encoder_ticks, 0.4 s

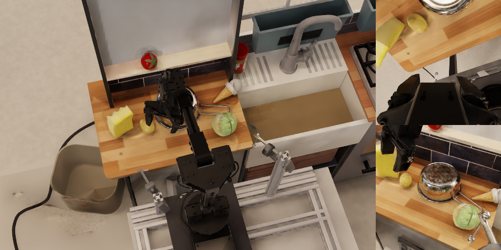R joints 2 -8 28 15 81 26, 220 58 151, -20 24 -95, -49 -87 -11, 49. Camera -360 126 1360, 42 -9 -90, -22 -98 0
2070,1960,2367,2224,2968,2349,49

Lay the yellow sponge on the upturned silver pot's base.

2037,2079,2274,2343,2989,2448,49
